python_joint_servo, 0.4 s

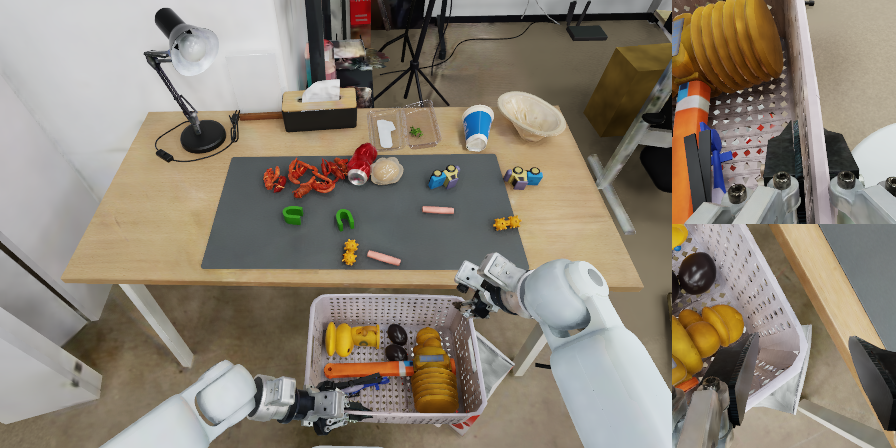R joints -49 -66 35 102 98 -31 -57, 425 -230 88, 48 23 -85, 79 -54 30, 55. L joints 50 51 -46 -138 -116 1 45, 214 -29 -18, 4 -82 -57, -99 3 -10, 4. Camera -3 -14 863, 62 5 -78, 2 -100 -5
right.servo_j([-0.850, -1.144, 0.604, 1.775, 1.714, -0.549, -0.992])
right.gripper.move(0.055)
left.servo_j([0.881, 0.895, -0.796, -2.414, -2.019, 0.024, 0.785])
left.gripper.move(0.004)

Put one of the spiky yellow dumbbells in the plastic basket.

right.servo_j([-1.016, -1.155, 0.574, 1.476, 1.547, -0.320, -1.216])
right.gripper.move(0.057)
left.gripper.move(0.000)
